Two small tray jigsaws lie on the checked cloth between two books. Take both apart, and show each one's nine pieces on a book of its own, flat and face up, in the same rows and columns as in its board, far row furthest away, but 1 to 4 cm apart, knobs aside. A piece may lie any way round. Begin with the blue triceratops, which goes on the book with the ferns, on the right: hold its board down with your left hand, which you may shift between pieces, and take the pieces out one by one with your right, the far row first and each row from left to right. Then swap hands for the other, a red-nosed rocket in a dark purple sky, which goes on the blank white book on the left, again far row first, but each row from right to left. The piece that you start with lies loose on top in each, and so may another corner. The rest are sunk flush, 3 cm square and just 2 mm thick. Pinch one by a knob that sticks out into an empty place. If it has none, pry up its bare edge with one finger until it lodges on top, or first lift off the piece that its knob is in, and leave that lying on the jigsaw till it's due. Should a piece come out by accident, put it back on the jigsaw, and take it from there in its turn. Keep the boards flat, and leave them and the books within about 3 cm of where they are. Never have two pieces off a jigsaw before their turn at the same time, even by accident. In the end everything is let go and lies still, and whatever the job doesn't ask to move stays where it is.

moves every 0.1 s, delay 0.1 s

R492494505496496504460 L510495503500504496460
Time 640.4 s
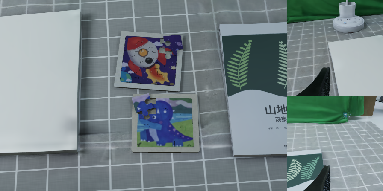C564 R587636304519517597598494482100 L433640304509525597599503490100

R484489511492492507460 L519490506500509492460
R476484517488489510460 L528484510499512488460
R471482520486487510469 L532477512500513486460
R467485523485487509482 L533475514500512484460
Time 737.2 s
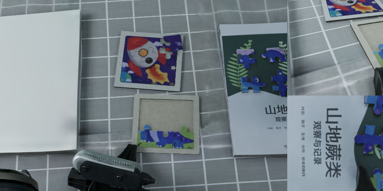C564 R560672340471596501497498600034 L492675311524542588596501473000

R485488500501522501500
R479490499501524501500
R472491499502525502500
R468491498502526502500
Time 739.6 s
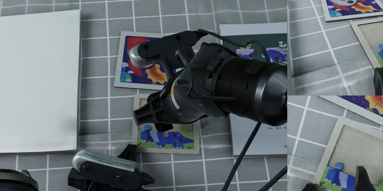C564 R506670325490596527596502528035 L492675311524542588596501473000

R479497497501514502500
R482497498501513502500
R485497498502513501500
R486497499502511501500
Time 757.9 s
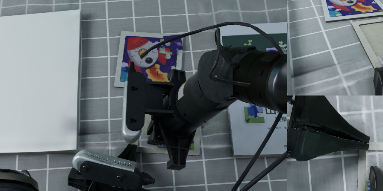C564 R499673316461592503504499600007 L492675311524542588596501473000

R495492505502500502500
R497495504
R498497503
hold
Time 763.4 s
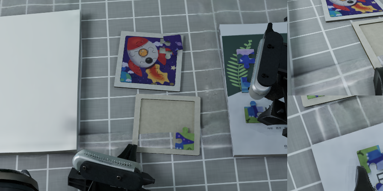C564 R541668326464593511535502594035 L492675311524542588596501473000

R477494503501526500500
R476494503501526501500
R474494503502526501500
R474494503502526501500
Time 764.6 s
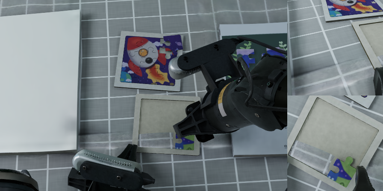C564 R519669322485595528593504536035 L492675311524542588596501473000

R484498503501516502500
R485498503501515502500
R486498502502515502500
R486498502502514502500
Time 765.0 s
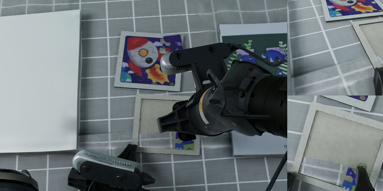C564 R516670322490595529598504520035 L492675311524542588596501473000

R486498502501515502500
R488499502501516502500
R489501502501517502500
R492501502501514501500
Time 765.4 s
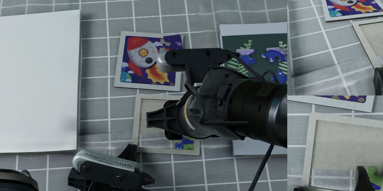C564 R514672321495595530600505501035 L492675311524542588596501473000

R493499503501508501500
R493496504502503502500
R493495504
R493495504
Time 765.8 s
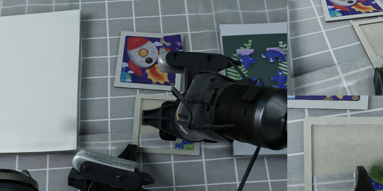C564 R513673321498596529600504493035 L492675311524542588596501473000

R493495504
R494495503
R496497502
R498498501
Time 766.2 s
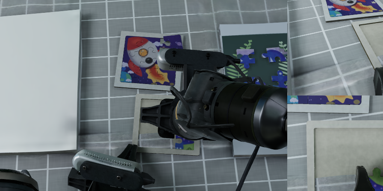C564 R513672322497595531600505493035 L492675311524542588596501473000

R499498501
hold
R500504499499500499479
R501507498498500498479
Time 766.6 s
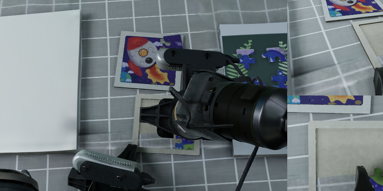C564 R512672322497595531600505494024 L492675311524542588596501473000

R502510498498500497490
R503511498498500497500
R503511497498500497500
R503511497498500497500
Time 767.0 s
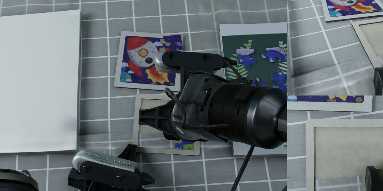C564 R513674322499596529600503494014 L492675311524542588596501473000

R504511498498500497500
R503508498498500498500
R502506499
R502504499
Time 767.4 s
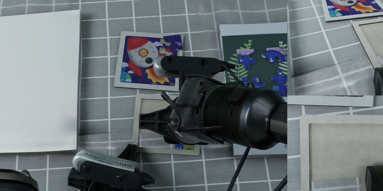C564 R513676321501596528600501494014 L492675311524542588596501473000

R501503499
R501502499
R501502499
R501502499
R501502499
R501502499
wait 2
R501501499499501499491
R501501499500501499491
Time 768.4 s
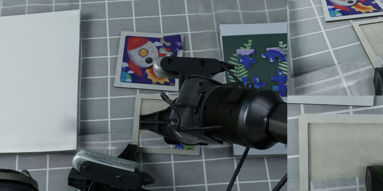C564 R513677321501596528600501494008 L492675311524542588596501473000

hold
hold
R499496501501500501500
R498491501502500502500
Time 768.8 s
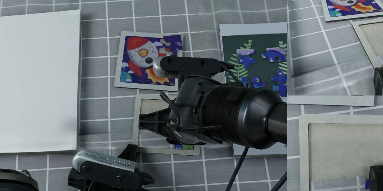C564 R513677321501596528600501494007 L492675311524542588596501473000

R496484502503500504500
R494476503504500506500
R495479503504500505500
R497486502503500503500
R498492501
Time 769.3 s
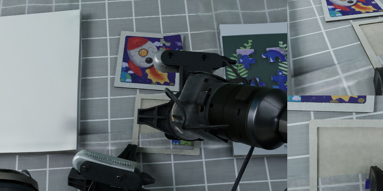C564 R512673322497595531600505494007 L492675311524542588596501473000

R498493501
R499493501
R499493501
R499495501
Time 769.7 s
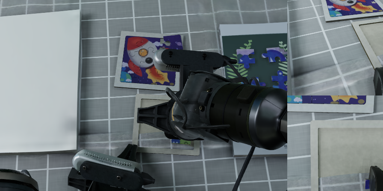C564 R511672322497595531600506493007 L492675311524542588596501473000

R500497501
hold
hold
hold
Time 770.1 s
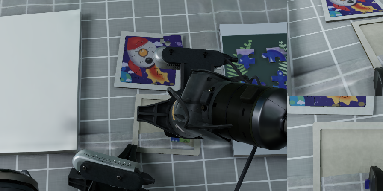C564 R511671322496595532600506493007 L492675311524542588596501473000

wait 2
R513495503500498500500
R526490507500497499500
R538491510500497499500 L501498500500499499500
R544495510499498499500 L501496500
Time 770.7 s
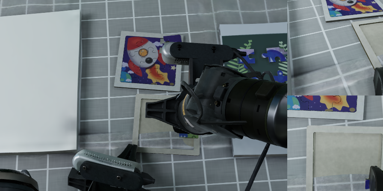C564 R518668324496594533600505496007 L492675311524542588596501473000

R542499508 L501494500500500498500
R540500508499498500500 L503490500500500496500
R540500509 L504485501501499494500
R538500509500498500500 L506482501501500493500
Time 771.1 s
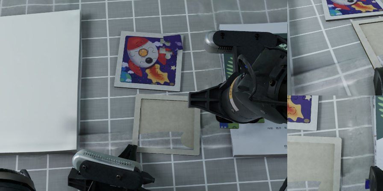C564 R533667327498595531600503497007 L492675311524544587596499474000

R539501509 L507476502503500491500
R539502509500498501500 L507471504504499490500
R538502509 L507469504505499489500
R538503508500498501500 L505475504505500492500
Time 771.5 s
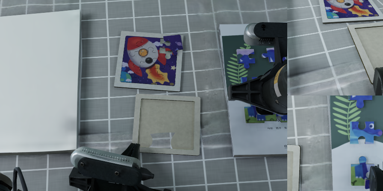C564 R547667329499595531600502499007 L493671311527543586596492474000

R539504508 L504480503505500494500
R537504508501498501500 L503484503504500496500
R524503506 L502485503504500496500
R519505505501498501500 L502485503505500496500
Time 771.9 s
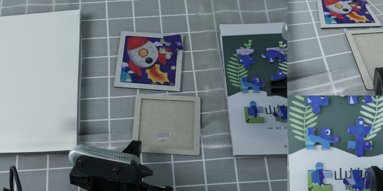C564 R559668331498595530600501501007 L494670311527543586596490474000

R517507505 L502485503505500496500
R518508504501498501500 L502487503504500497500
R515508503 L502490502503500498500
R513508503 L501494501
